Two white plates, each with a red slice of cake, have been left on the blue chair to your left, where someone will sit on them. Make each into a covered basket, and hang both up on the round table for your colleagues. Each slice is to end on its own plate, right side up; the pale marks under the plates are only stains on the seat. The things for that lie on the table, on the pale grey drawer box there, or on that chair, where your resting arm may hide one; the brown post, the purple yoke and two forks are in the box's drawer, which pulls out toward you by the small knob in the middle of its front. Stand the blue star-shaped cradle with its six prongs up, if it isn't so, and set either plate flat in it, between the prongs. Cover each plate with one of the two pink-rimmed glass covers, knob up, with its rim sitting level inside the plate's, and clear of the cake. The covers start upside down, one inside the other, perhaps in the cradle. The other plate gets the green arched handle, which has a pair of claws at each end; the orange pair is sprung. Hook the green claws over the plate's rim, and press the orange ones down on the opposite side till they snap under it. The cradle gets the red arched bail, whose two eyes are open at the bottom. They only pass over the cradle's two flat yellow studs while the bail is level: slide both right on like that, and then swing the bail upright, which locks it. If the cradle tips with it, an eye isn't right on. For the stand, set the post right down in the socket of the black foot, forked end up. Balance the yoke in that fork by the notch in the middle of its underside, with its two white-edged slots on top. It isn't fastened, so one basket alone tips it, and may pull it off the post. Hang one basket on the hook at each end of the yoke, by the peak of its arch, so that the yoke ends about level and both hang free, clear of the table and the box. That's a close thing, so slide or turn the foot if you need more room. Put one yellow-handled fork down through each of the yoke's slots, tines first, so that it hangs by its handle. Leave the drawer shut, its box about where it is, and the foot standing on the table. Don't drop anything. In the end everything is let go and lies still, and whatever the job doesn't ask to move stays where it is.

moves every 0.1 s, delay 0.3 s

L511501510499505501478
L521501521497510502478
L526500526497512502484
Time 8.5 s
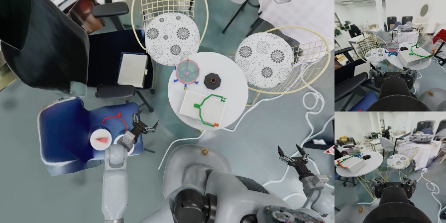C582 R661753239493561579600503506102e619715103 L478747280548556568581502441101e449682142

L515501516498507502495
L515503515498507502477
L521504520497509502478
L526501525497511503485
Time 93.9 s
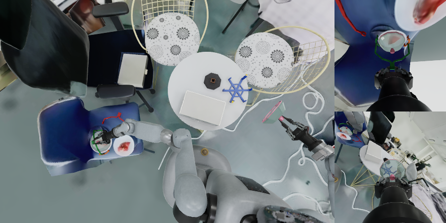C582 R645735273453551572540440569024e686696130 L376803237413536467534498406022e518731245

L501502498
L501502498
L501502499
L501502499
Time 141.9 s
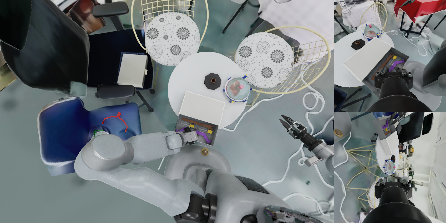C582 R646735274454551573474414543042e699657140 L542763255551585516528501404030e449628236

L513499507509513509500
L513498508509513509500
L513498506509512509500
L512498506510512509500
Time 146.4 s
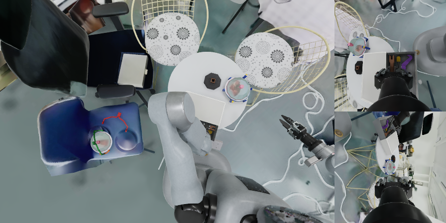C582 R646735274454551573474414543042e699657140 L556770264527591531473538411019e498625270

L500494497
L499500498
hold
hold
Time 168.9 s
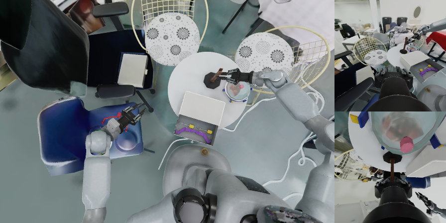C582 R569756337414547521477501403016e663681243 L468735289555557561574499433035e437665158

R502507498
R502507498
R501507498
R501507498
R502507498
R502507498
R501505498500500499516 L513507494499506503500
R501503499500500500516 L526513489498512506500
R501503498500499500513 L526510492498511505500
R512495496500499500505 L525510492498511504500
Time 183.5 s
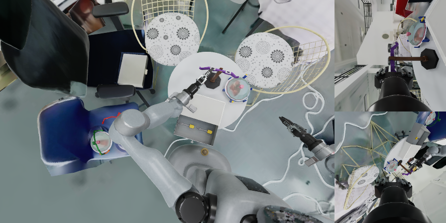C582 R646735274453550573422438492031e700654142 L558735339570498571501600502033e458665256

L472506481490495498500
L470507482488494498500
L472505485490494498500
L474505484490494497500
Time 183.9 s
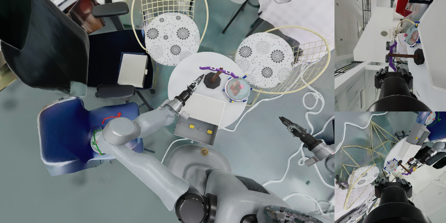C582 R646735274453550573422438492031e700654142 L546737331566505575502600492034e449662247

L471507484489493496500
L474506485490494496500
L474506485490493497500
L471507485490492496500
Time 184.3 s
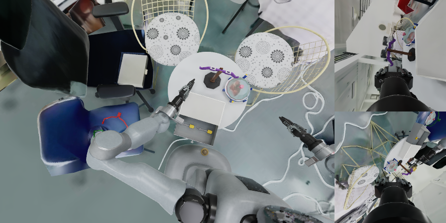C582 R646735274453550573422438492031e700654142 L533740324560515579507597477034e441659234

L475507485491493496500
L476508486491492496500
L473508485491491495500
L477508487492493495500
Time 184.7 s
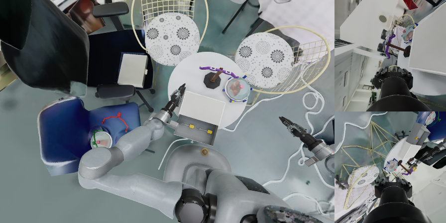C582 R646735274453550573422438492031e700654142 L521744318552524582515592464034e434660219

L477509488493492495500
L474511487492490494500
L479511488493492496500
L479511488493492496500
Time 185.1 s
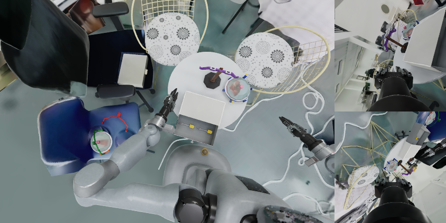C582 R646735274453550573422438492031e700654142 L511748313544531584525586455034e431662205

L475514487492490494500
L478513488494491495500
L480514488494491495500e501505480
L476518486492490494500e501506478
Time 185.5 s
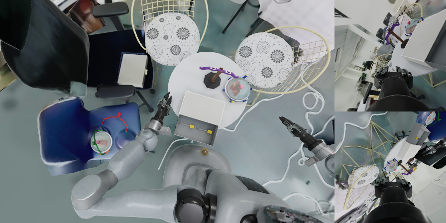C582 R646735274453550573422438492031e700654142 L501753308536537586537578450034e430663195

L479516488493492496500
L479514489494491496500
L474517487493489495500
L479516488494491496500
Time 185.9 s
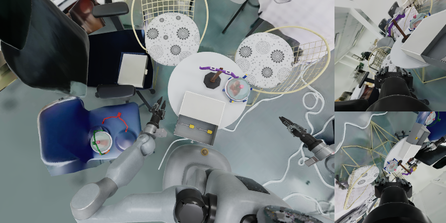C582 R646735274453550573422438492031e700654142 L492759303527544586550570449034e430665187

L478517488494491496496
L474519486493489494500
L477516488494490495500
L479515488495491496500
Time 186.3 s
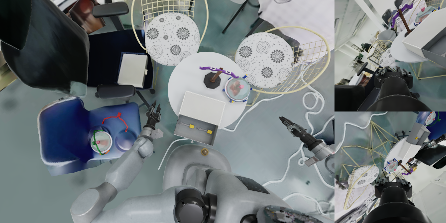C582 R646735274453550573422438492031e700654142 L484765299520549585560563450034e431665183

L476518486494489495500
L478517487495490496500e503507485
L479516488496490495500e503508486
L475519485495488494500
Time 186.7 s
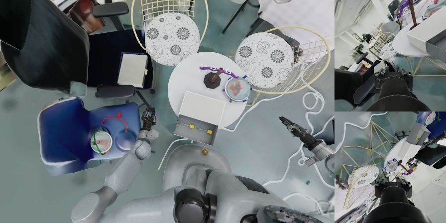C582 R646735274453550573422438492031e700654142 L473773293510556582573552456031e431667178

L478517487496491496500
L480517488496490495500
L477520486496487494500
L480517488497490496500
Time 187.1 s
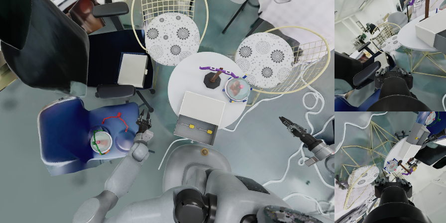C582 R646735274453550573422438492031e700654142 L464780288502561579583544464031e432669173

L480518488498490495500
L478522488498487494500
L482520488498490496500
L483519490499489496500e507518489
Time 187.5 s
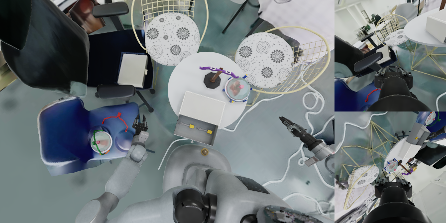C582 R646735274453550573422438492031e700654142 L456787283495564576590536476031e434672170

L480524489499486494500e509524486
L484521489499489495500
L484521491499489496500
L483526491500487495500
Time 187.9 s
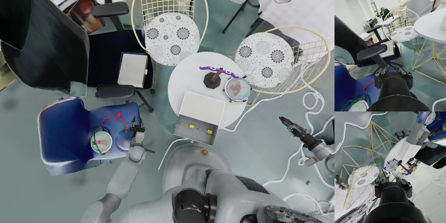C582 R646735274453550573422438492031e700654142 L449795279487566574596528492031e436679167

L486522490500490496500
L484523490499489496500
L482526492500486495500
L486523492500489497500
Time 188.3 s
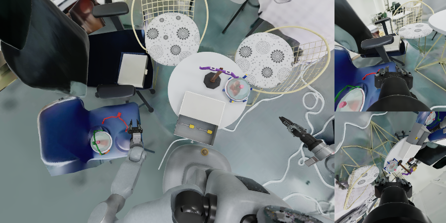C582 R646735274453550573422438492031e700654142 L442804276480568571597521507031e439688163

L486524490499488497500
L484527492500485495500
L488523492500489496500
L487523491500490497500
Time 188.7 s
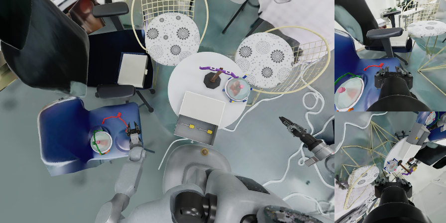C582 R646735274453550573422438492031e700654142 L436813273472569566596516524031e444697161

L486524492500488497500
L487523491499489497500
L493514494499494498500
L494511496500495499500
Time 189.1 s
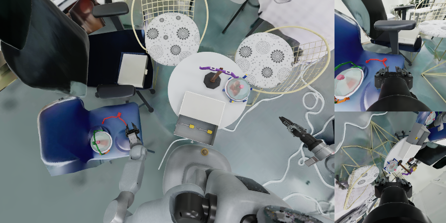C582 R646735274453550573422438492031e700654142 L431823270465571561591510540031e449706161

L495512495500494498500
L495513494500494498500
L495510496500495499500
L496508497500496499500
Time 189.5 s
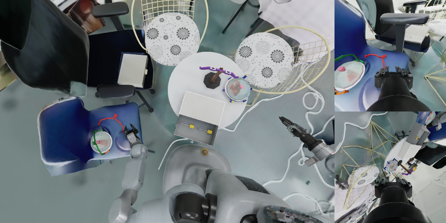C582 R646735274453550573422438492031e700654142 L427829269461572557587508549031e453711161

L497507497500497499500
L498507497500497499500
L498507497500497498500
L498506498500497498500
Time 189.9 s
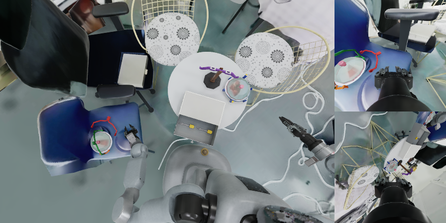C582 R646735274453550573422438492031e700654142 L425832268458572555583506555031e455714162

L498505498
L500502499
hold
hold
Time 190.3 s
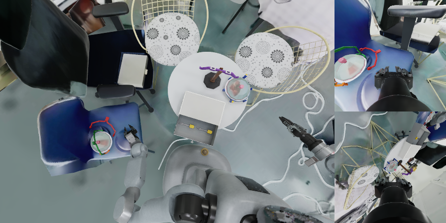C582 R646735274453550573422438492031e700654142 L424834267458573553581505558031e456716162

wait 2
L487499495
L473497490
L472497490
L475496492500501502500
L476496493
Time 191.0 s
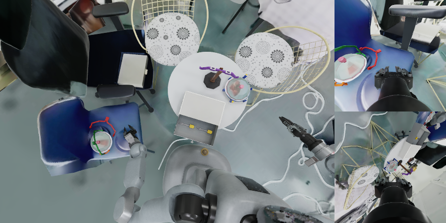C582 R646735274453550573422438492031e700654142 L422835266458573554581504558031e456715162

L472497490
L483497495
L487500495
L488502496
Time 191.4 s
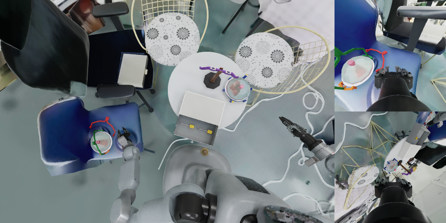C582 R646735274453550573422438492031e700654142 L412833262458573554582505557031e454712161

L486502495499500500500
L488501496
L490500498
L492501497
